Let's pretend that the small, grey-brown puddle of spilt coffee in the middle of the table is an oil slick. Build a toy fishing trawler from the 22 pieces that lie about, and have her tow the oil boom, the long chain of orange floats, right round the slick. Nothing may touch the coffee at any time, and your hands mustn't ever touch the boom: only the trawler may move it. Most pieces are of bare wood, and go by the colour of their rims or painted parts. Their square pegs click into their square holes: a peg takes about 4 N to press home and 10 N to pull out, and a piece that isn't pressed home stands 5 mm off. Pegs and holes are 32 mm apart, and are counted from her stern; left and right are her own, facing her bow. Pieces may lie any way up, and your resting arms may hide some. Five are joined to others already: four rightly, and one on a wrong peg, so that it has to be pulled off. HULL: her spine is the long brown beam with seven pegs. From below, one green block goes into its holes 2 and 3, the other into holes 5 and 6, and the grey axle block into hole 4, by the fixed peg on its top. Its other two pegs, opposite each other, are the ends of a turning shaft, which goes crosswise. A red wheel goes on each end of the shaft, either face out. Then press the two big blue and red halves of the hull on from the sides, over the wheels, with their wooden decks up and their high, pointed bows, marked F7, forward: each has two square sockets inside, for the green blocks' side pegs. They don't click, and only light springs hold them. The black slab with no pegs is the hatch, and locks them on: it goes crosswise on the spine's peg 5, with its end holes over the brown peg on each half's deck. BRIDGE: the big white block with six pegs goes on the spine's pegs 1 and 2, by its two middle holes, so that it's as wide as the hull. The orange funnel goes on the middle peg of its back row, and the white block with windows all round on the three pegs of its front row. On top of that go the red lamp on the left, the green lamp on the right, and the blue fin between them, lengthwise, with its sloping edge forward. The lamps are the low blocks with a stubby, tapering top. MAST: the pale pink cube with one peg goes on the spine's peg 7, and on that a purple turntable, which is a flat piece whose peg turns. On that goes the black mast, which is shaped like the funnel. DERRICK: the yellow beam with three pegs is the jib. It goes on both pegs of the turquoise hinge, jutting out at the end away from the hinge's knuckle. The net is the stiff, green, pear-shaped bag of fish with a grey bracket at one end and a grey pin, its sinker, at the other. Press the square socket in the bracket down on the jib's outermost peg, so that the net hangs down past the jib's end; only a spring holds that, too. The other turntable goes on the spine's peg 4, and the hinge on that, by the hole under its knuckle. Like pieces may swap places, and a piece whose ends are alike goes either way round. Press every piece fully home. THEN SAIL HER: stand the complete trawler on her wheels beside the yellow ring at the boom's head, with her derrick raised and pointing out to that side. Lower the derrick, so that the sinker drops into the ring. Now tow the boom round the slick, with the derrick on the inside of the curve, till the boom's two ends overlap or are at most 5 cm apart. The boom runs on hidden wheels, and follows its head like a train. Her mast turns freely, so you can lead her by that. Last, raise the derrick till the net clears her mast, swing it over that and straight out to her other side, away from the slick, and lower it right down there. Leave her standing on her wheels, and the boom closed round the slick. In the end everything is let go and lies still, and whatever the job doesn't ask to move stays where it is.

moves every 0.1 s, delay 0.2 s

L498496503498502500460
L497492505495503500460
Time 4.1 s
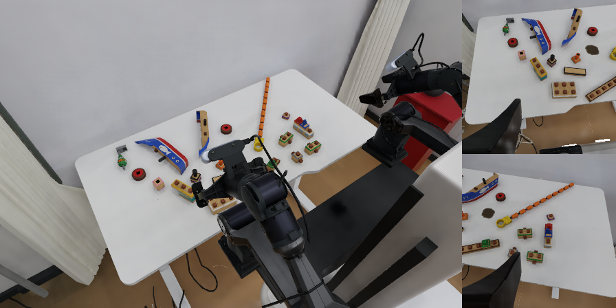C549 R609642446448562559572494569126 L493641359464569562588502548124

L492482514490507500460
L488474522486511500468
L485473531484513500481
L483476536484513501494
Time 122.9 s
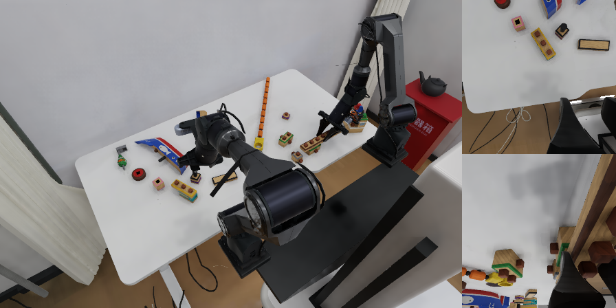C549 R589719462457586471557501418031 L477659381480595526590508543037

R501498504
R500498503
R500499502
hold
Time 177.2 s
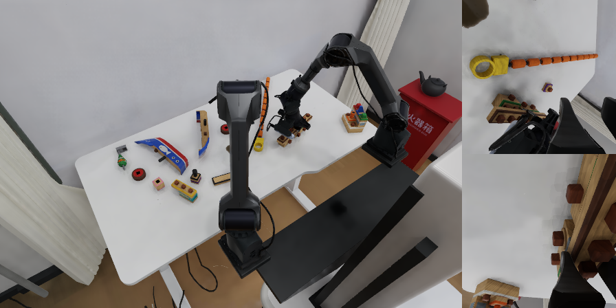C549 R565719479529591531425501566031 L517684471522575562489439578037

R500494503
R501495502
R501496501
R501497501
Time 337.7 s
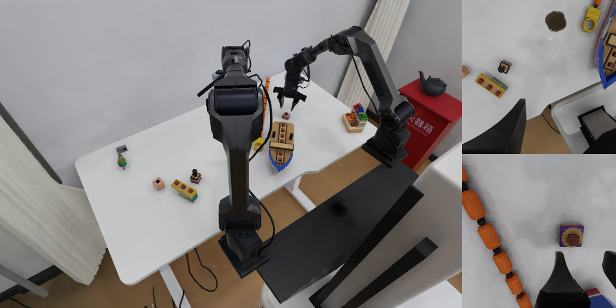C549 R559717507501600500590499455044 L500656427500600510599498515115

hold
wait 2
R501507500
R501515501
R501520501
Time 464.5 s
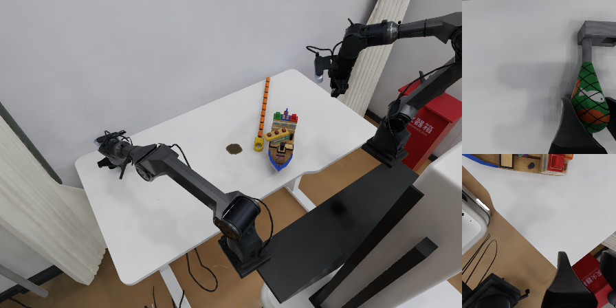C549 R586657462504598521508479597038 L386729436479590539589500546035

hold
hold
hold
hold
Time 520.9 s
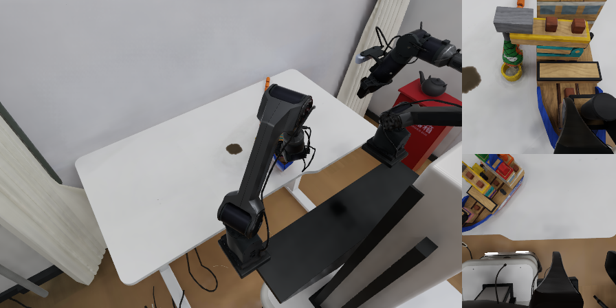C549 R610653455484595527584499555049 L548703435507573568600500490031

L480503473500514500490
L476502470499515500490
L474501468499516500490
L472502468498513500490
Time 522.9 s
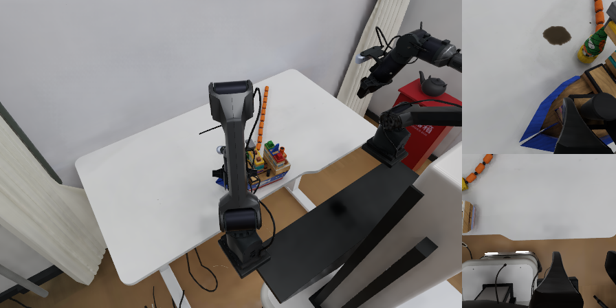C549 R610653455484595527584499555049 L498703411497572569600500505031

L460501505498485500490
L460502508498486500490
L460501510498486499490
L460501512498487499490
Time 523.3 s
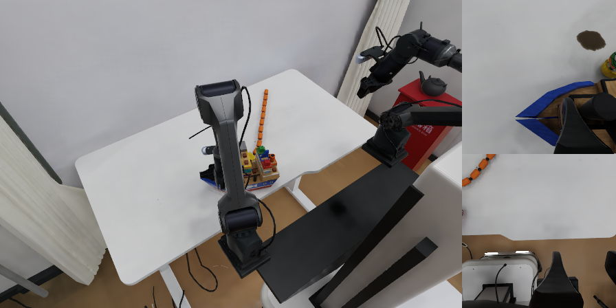C549 R610653455484595527584499555049 L487703412486572568598500520031

L461501513498488499490
L464501516498490499490
L466501518498491499490
L468501521498492499490
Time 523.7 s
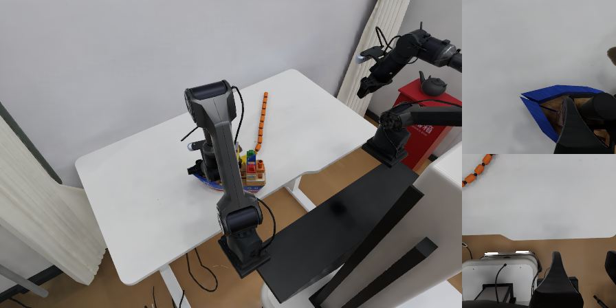C549 R610653455484595527584499555049 L473703418476572566594500534031

L469501522498493499490
L471501525498494499490
L473502525498495498490
L475502527499496498490
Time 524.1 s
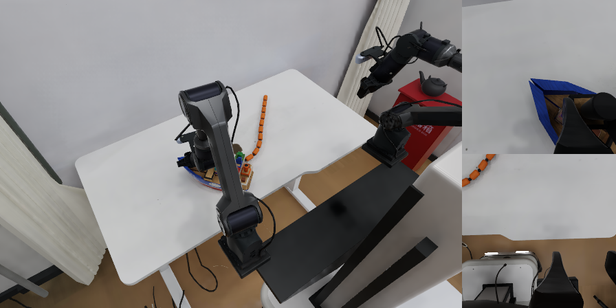C549 R610653455484595527584499555049 L464703425471572564592501540031

L477502529499497499490
L481502531
L484502532
L487502533
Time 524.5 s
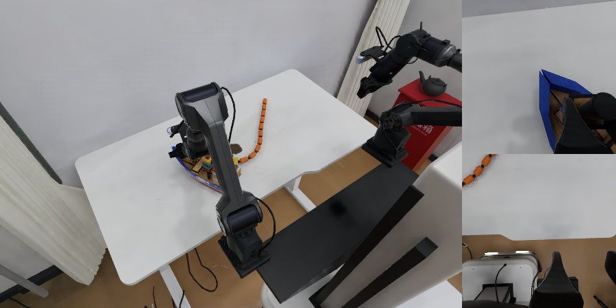C549 R610653455484595527584499555049 L455703435469572563590500544031

L489501534498501499490
L493501536498502499490
L497502537498503499490
L501501538498504499490
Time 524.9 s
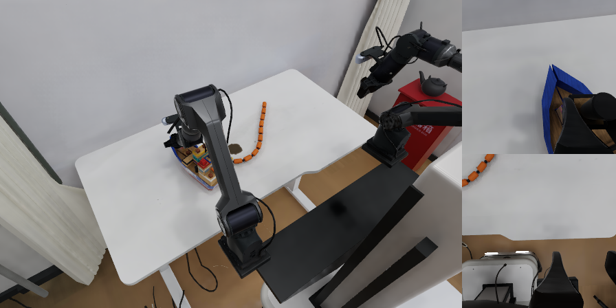C549 R610653455484595527584499555049 L448703448468572562589500545031

L503501538498504499490
L506501538498504499490
L508501539499505499490
L511501538499505499490
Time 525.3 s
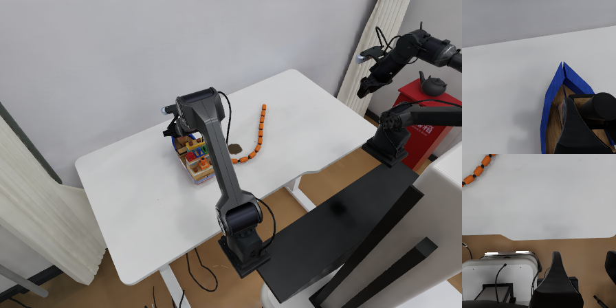C549 R610653455484595527584499555049 L446703461471572563591501542031

L513501538499505498490
L517501537498506499490
L520501536498506499490
L523501535498506499490
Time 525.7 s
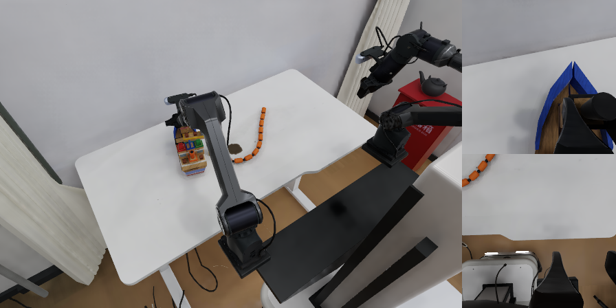C549 R610653455484595527584499555049 L447703474473571565593501537031

L525500535498506499490
L527501534498507499490
L529501532498507499490
L532501530498507499490
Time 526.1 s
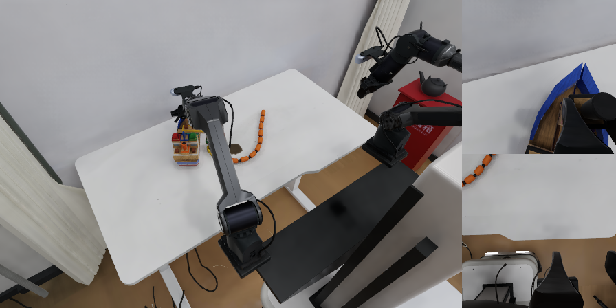C549 R610653455484595527584499555049 L452703487478572566595501532031

L532501527498507499490
L525501518498505499490
L524501514498505499490
L522501512498504499490
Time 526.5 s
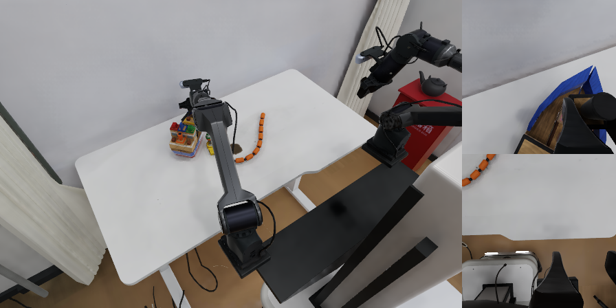C549 R610653455484595527584499555049 L460703497482572567597501525031

L522501512498504499490
L521501510498504499490
L519501507498503499490
L517501505498503499490
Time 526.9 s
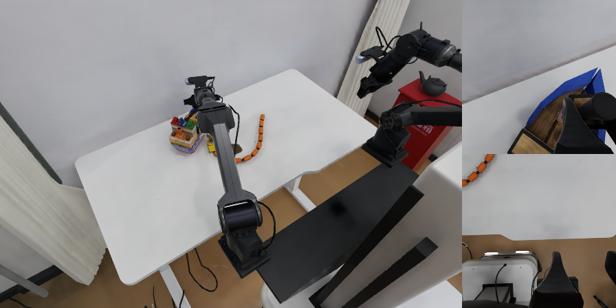C549 R610653455484595527584499555049 L464703502484572568598501521031

L516501504498503499490
L515501504498503499490
L516501504499503499490
L516501504498503499490
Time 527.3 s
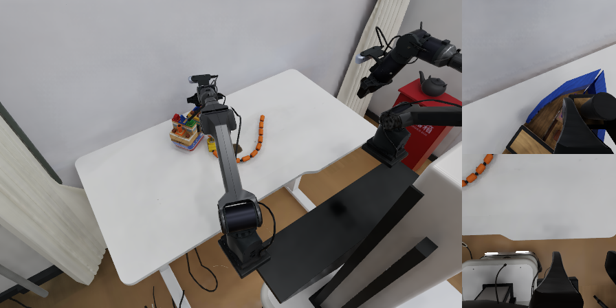C549 R610653455484595527584499555049 L467703504486572568598501520031

L515501503
L513501501
L510501500
L509501500
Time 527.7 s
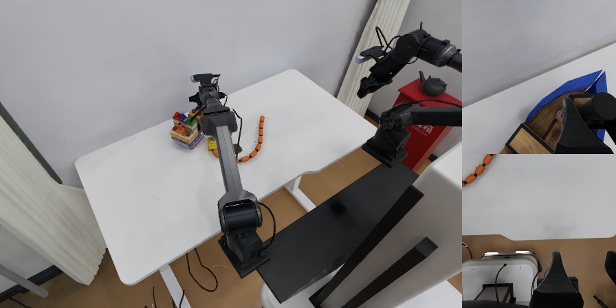C549 R610653455484595527584499555049 L469703505487572568598501518031

L508501499
L508501499
L507501499
L505501499
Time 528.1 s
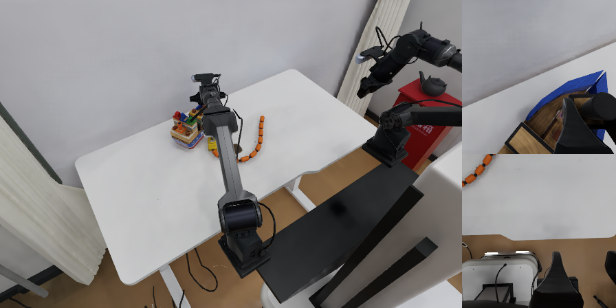C549 R610653455484595527584499555049 L470703505487572568598500518031

L502501499
hold
hold
hold
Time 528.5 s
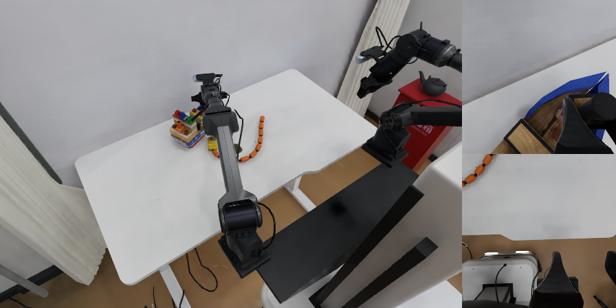C549 R610653455484595527584499555049 L472703505488573568599500517031

L500501499500500500514
L500500499500500500512
L499501499500500500510
hold
L498499500
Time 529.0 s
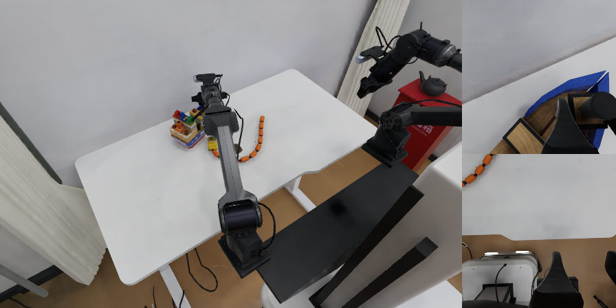C549 R610653455484595527584499555049 L472704505489573567599500516042

L498499500
L500496501504499501500
L501494502507500501500
L500493504510500502500
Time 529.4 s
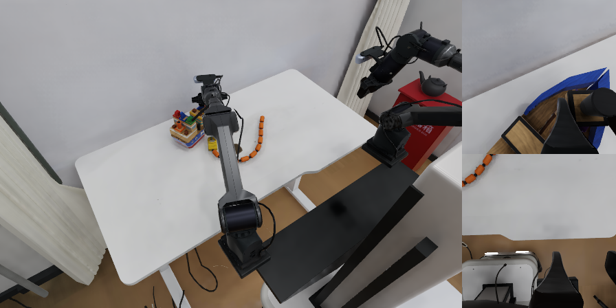C549 R610653455484595527584499555049 L472705504489574567599500516042

L500493504511500503500
L500493504508500502500
L500493504505500501500
L500493504503500501460
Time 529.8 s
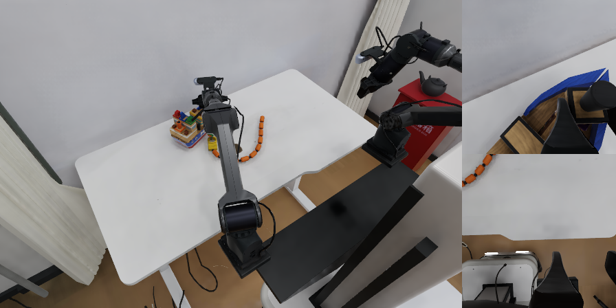C549 R610653455484595527584499555049 L472705504488568572599500517042

L500493503503500501460
L501493503503500501470
L500493503502500501470
L501494503502500500470
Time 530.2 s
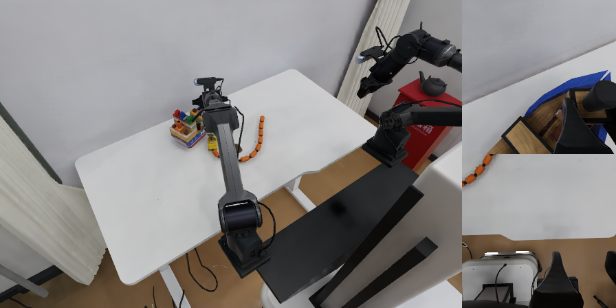C549 R610653455484595527584499555049 L472705504487567573599500517031

L509495508502502500490
L517496512502504500490
L528496516501505500490
L536496517501506500490
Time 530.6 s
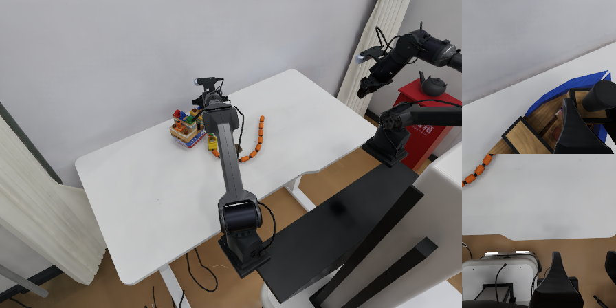C549 R610653455484595527584499555049 L473705505487567574599500517031

L541497516501507500490
L543496515501507500490
L543496511501507500490
L542497509501507500490
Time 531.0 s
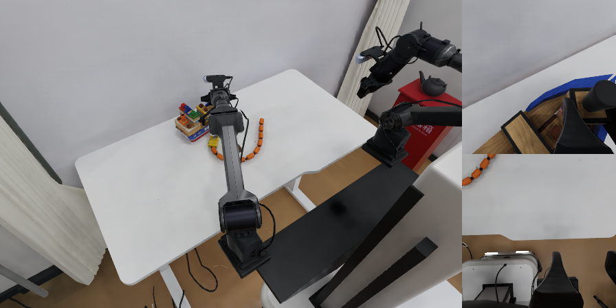C549 R610653455484595527584499555049 L481705509492566574599500511031

L542497506501507500490
L542497504501507500490
L543497501500507500490
L543497499500507500490
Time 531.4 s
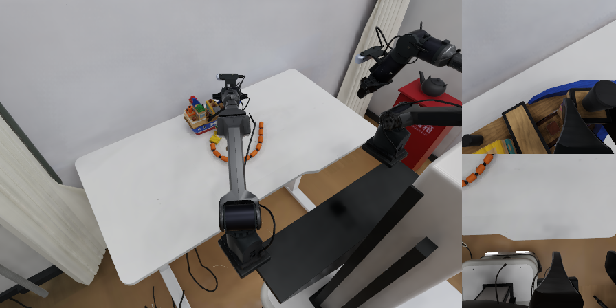C549 R610653455484595527584499555049 L497705512498566575600500502031

L543498495501508500490
L542497493501507500490
L541497490501507500490
L540498488501507499490
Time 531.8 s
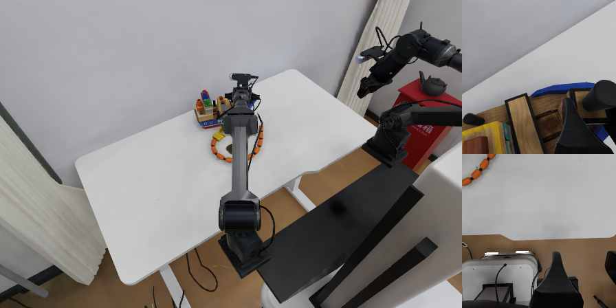C549 R610653455484595527584499555049 L510705511504566575600500494031

L538498485501507499490
L537498484501507500490
L536498481501506500490
L535498479501506499490
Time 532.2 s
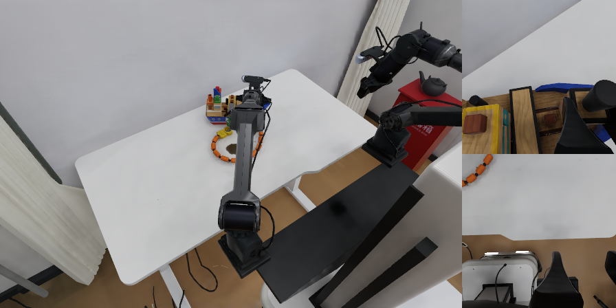C549 R610653455484595527584499555049 L523705506511566574599501485031

L534498476501506499490
L532498475501506500490
L529498473500506499490
L527499472500505499490
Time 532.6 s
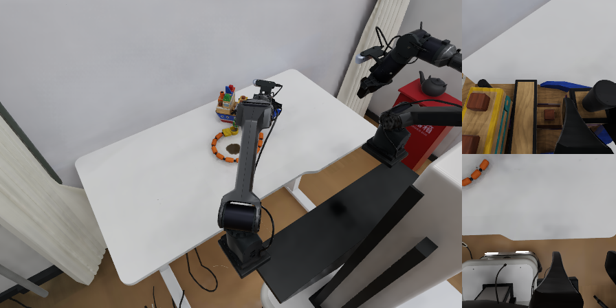C549 R610653455484595527584499555049 L534705499516566573598501478031

L524499470500505499490
L523499469501505499490
L520499467501505499490
L518499466501505500490
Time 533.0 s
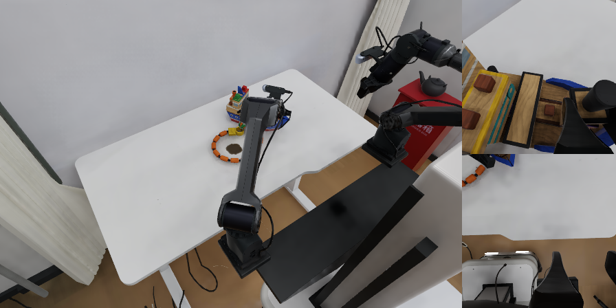C549 R610653455484595527584499555049 L543705489521567572596500472031

L516499464501505500490
L514499464501505500490
L510499463501504499490
L508499463501504499490
